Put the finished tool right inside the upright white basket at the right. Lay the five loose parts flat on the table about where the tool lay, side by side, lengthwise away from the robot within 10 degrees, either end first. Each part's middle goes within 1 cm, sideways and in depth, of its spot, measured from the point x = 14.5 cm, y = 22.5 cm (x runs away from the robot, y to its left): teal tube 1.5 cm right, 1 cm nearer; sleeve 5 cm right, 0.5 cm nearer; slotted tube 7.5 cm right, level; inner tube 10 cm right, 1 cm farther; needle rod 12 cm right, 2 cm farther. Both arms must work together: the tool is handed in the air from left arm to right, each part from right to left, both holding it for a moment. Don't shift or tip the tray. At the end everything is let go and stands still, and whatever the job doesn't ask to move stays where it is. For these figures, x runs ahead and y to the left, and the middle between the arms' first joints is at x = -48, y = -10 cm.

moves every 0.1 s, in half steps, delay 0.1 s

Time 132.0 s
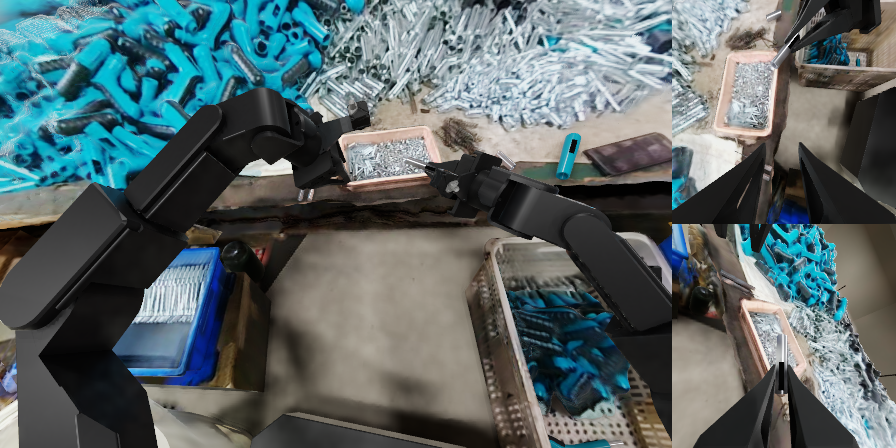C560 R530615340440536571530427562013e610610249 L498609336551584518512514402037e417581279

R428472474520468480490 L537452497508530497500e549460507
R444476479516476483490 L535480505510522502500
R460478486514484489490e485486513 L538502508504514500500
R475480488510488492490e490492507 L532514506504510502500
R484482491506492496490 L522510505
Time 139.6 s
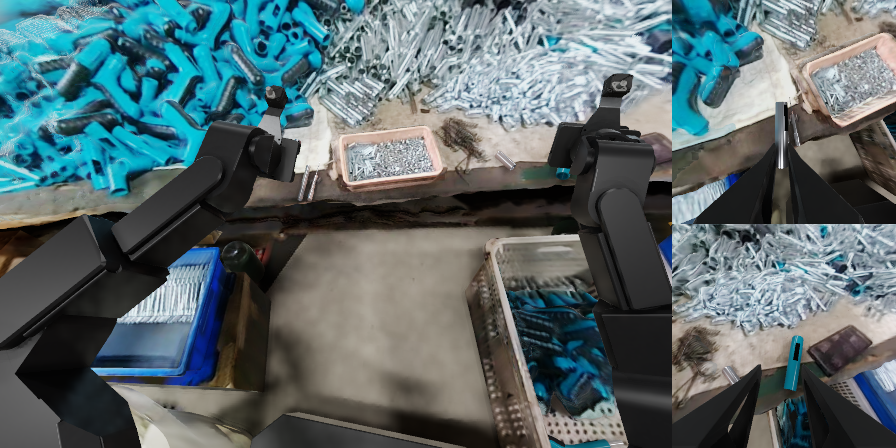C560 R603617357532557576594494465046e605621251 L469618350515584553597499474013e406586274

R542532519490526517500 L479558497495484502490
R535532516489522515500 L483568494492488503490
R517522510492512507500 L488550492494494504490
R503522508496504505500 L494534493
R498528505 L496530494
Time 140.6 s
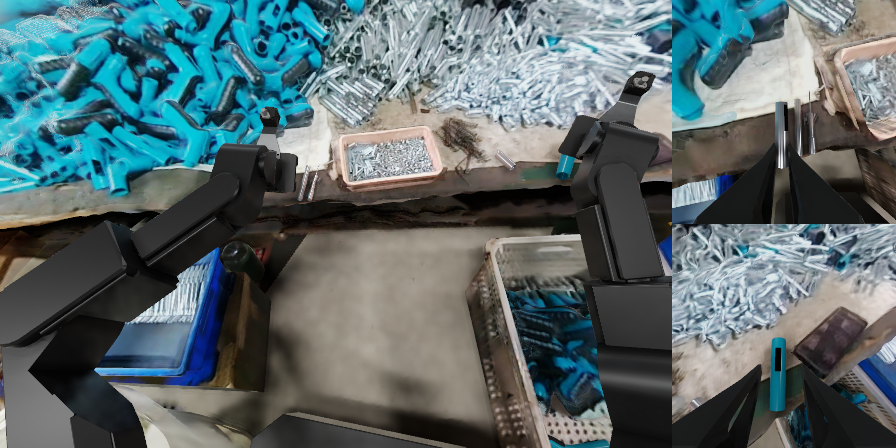C560 R612624360539563568587499451046e601618255 L466628351509584553599499484013e406589275

R492536503 L494524493
R493534501496500505500 L493522492
R491528500 L495524491
R493522501 L495524491
R492522503 L495524491
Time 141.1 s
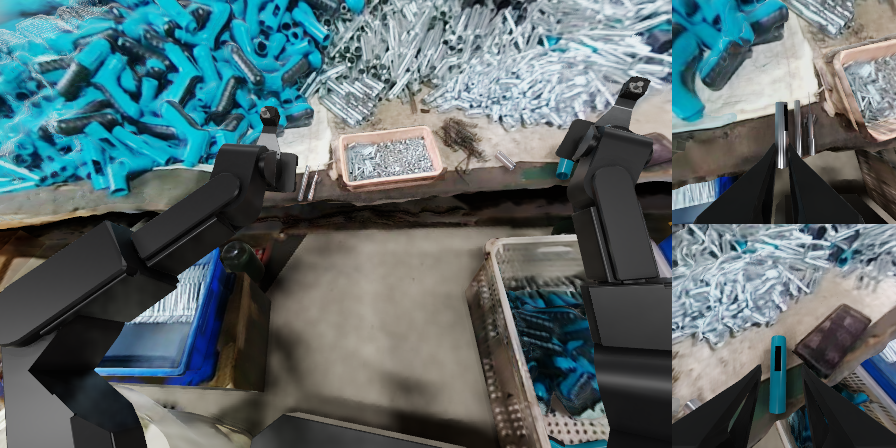C560 R612626360539563568587500451046e601619255 L466628351510584553599499484013e406589275

R492522503 L493524492
R493522501 L493524492
R493520501 L494518495
R496514500 L493508497
R497506501 L492502499
L494502499
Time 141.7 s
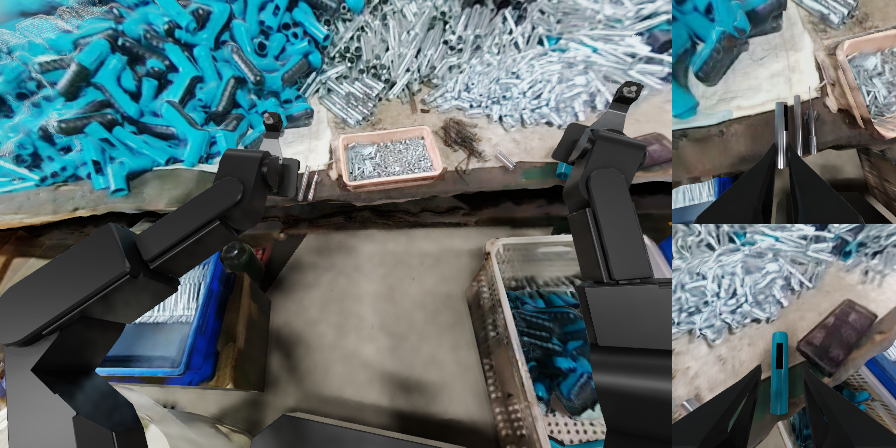C560 R611628360538564567587500451046e600620255 L466631350509585552599500483013e406590275

hold
hold
hold
R496512498 L500510500
R494526495500496500500 L500520500
R492540494 L501530498
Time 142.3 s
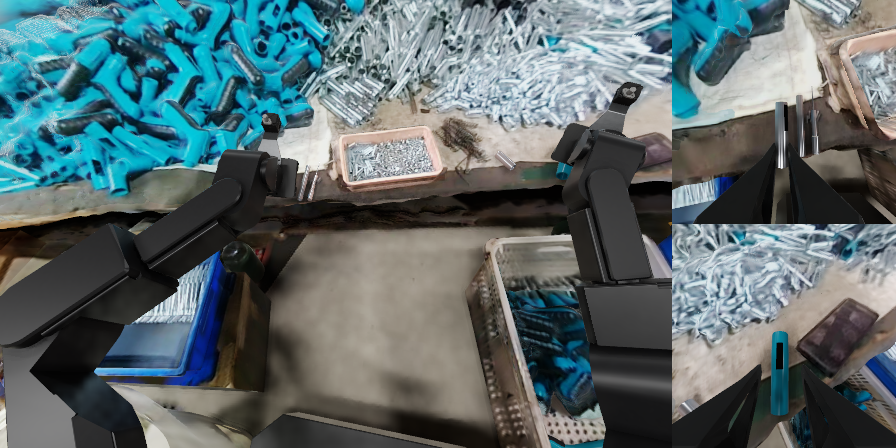C560 R611631360537565567587501451046e600621255 L466632350509585552599500483013e406591275

R496540494 L501532498
R500526496 L499526497
R502520496 L498522499
R503516497 L498518499
R502514496 L498516499
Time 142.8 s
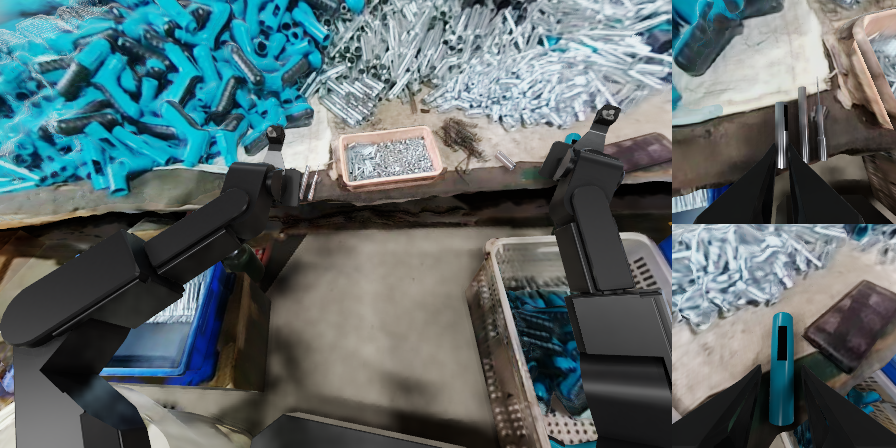C560 R610640360537565567588500452046e600626254 L466639350509585552599500483013e405594275

R502512496 L500512500
R502516496 L498510499
R502516496 L498506499
R502516496 L498506499
R502514496 L498506499
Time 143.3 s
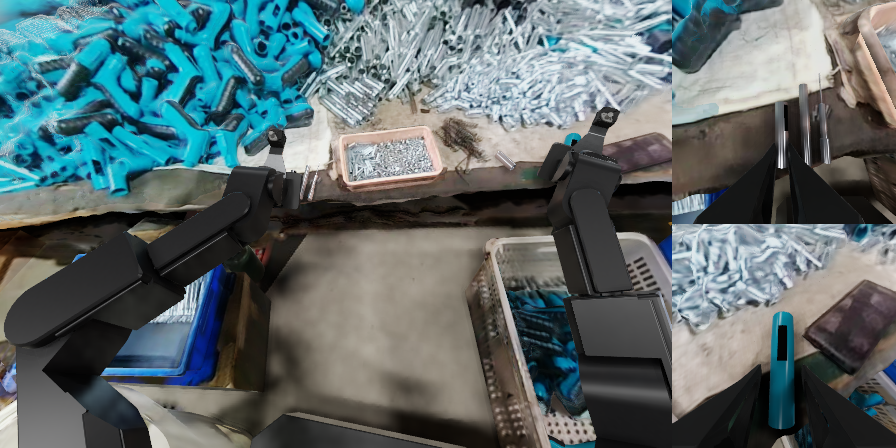C560 R610640360537563568588501452046e600627254 L466640350509585552599500483013e405595275

R502516495 L498506499
R502516495496500498460 L498506499498498499514
R502516495496500498460 L500508500498498499512
R500514496498500499468 L497506501498500499510
R500512496497500501476 L498506499
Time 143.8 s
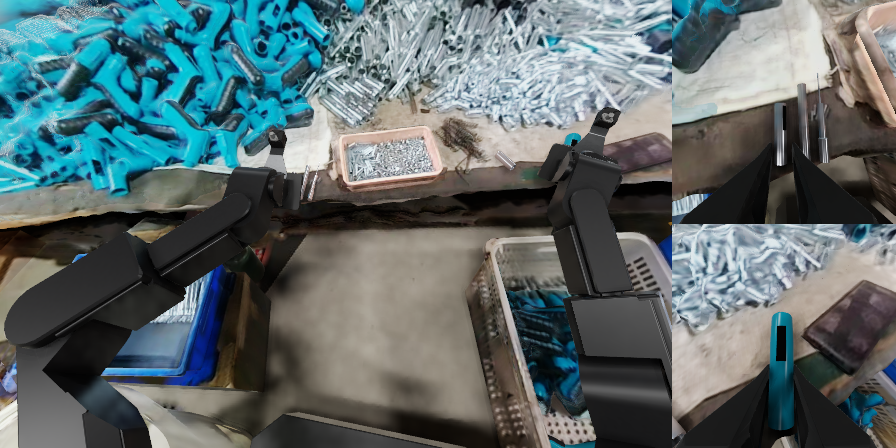C560 R610640360537563568587501451024e600627253 L466640350509585553598500483022e405595275

R500514496497500501476 L498506499
R502512496498500499476 L498506499
R502492496 L498492499
R502470496 L498476499
R497428497499498497490 L500446500
R497386501502496495490 L502416505
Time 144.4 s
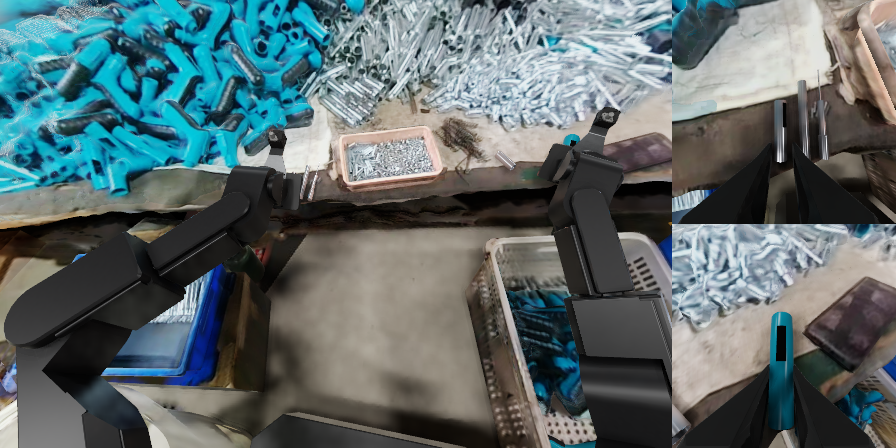C560 R609639358535567565588501452024e601626253 L466640348509587548599500483023e405594275

R480370500511486485490 L511388509512510499500
R467362496521476479490 L521380507512520499500e500452491
R452408489520470476490 L526408501509524500500
R447442487519468478490 L527428503512526497500
R444468483514468478490e519528478 L530442501512528499500
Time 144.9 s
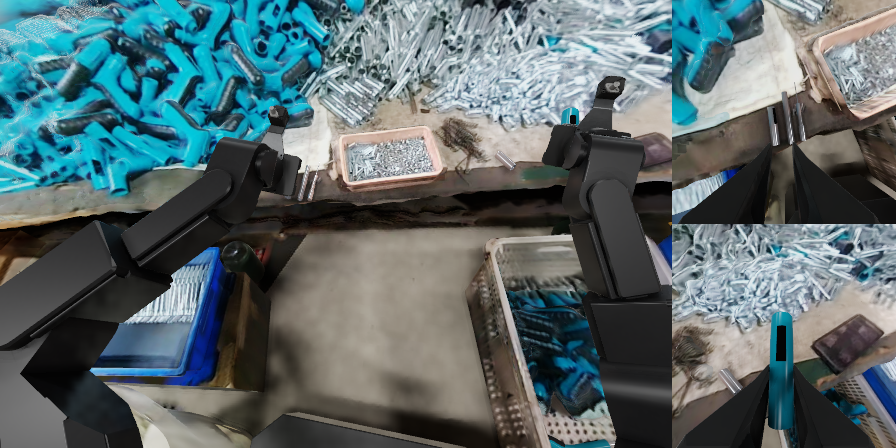C560 R598621357528557577596492472024e604623252 L470624347516586548594502465023e405588274

R445474481514468478490e516526479 L527446499512528499500
R442464482518468480490 L525446498511526496500
R449454481518470480490 L525444498511526496500
R447458482516470479490 L524444500512528497528
R442470482516468479490 L526444501511528496528
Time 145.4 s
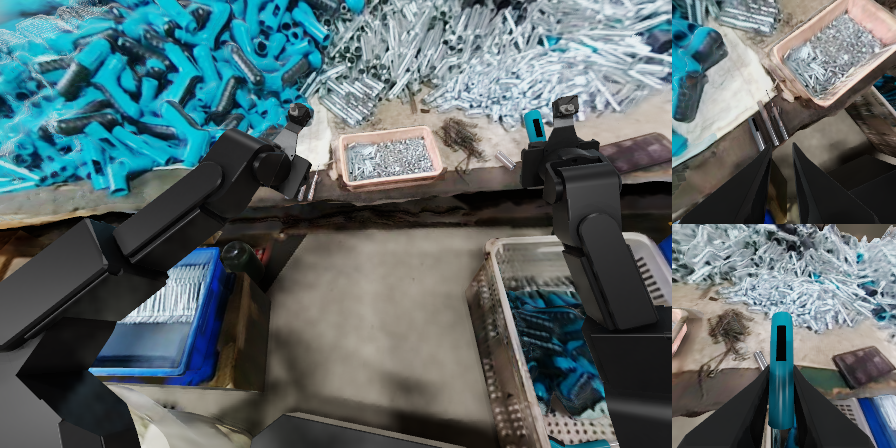C560 R583619354513547587597476499024e607628247 L478621345528585544580505441035e404587273

R440474482515466481490 L524444500510526498515
R445474481514468480490 L528444502510526498500
R447468482514470480490 L534442498511528496500
R442470482514470480490 L536444499511528496500
R442468482516468479490 L544444496510530498500e520470505
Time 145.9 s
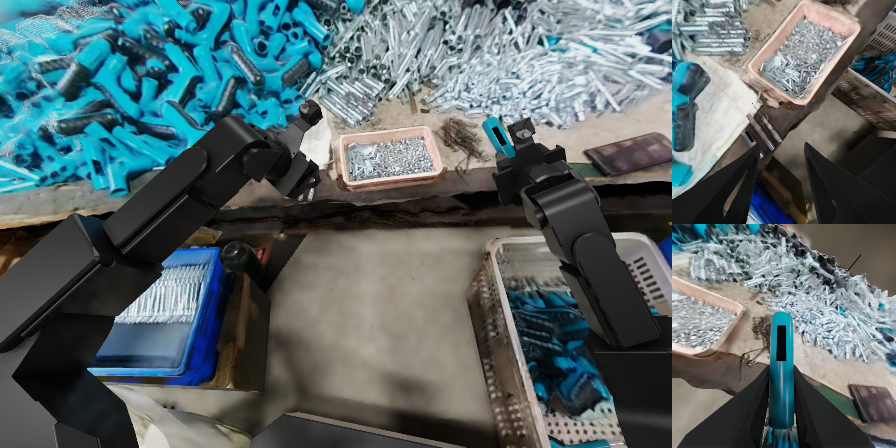C560 R567619350493539592588459524024e610629245 L481617343537585538563507423050e405586273

R445466481516468479490 L546444495510530498500e524468506
R447466482516470479490 L541446497512530499500
R446462484516470479490 L539458496509530500500
R446456484516470479490 L539458496507528499500
R448456485518470480490e500474509 L542452495507530499500
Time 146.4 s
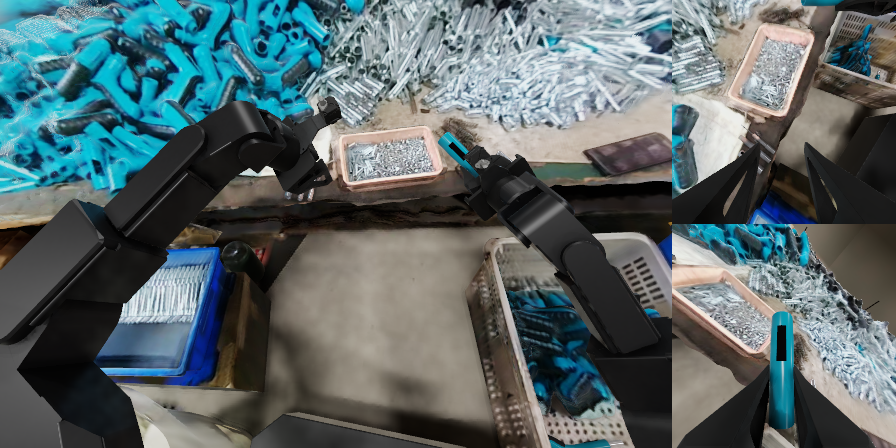C560 R550619346470535589570444545024e611626245 L489613341546584529539510409050e409583275

R449458486518470480490e498474510 L542448495510530498500
R445460486517470481490 L541446497511528496500
R440456488518470480490 L540446494510530498500
R435460488516468479490 L542444495510530498500
R432464489516468479490 L545442494509528495500
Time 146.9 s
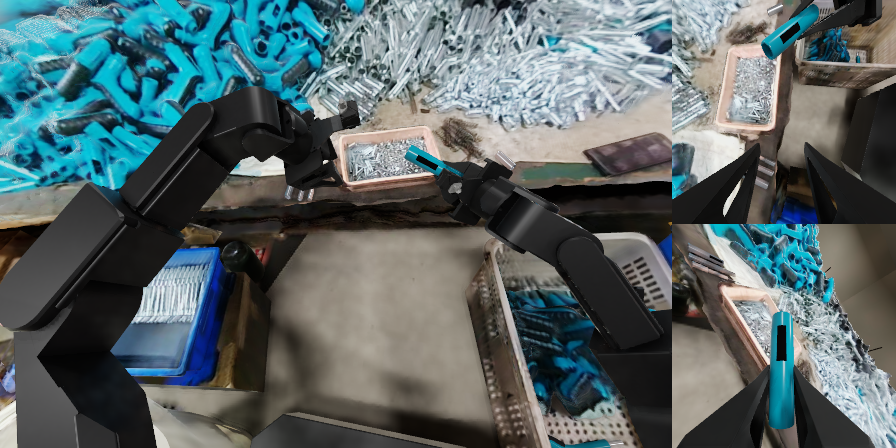C560 R535617341450533580543429556024e610621248 L495610338551584518512513402050e417581278

R437468493516470479490 L543444493509528495500e549460507
R440468492514470480490 L547462497508528497500e553464509
R442468493514472480490 L548482502508524501500
R465468499512484488490 L539488500504514500500
R477472503510490493490 L532502502504508500500
